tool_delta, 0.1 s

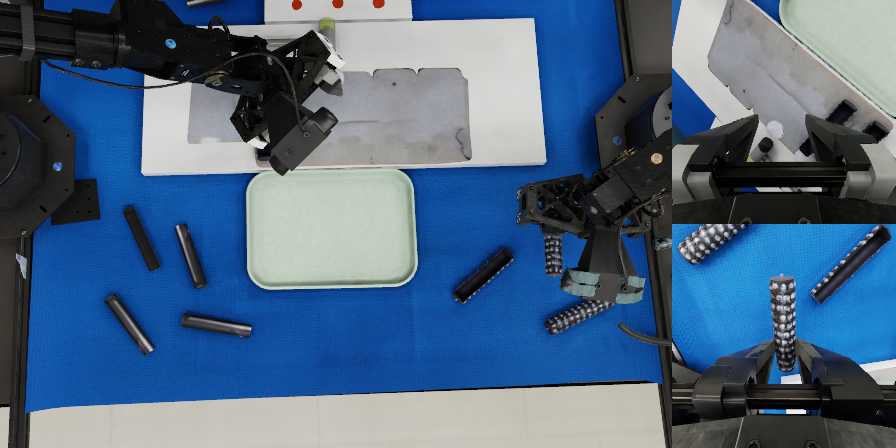R 287 856 159, -10 99 -7, -99 -9 9, 20. L -22 822 311, 51 86 6, -69 46 -56, 50. Camera 925, 0 98 19, 100 0 0

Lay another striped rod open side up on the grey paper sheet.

R506520479494505510488 L510497497510507492499
